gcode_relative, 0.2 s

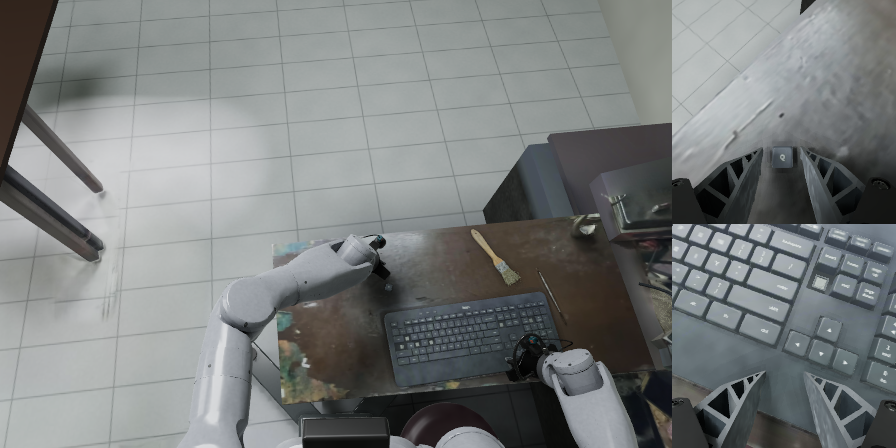R 232 -458 27, 31 16 -94, 45 -89 0, 29. L 503 -109 18, 31 -29 -90, -68 -74 0, 30. Camera 76 21 1251, 40 -2 -91, -2 -100 1

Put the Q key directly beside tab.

T1 G91 G1 X0.0 Y0.0 Z0.0 A0.0 B0.0 C0.0 S30.3
T2 G91 G1 X0.5 Y0.2 Z0.7 A0.0 B0.0 C0.0 S11.2
